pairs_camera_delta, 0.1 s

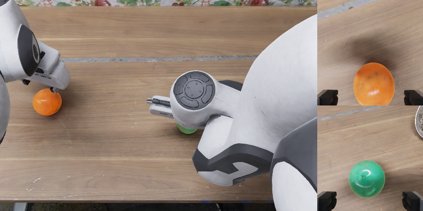R 83 33 791, 8 21 98, 97 21 -12, 78. L -327 -58 849, 1 53 85, 95 26 -17, 76. Camera 796, 0 -53 -85

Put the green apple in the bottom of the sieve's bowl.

R: position x=+0 y=+2 z=+46 rotation rx=+0.2 ry=+0.1 rz=-0.3 | L: position x=-1 y=-13 z=-46 rotation rx=+0.0 ry=-0.7 rz=-0.3 grip=+2
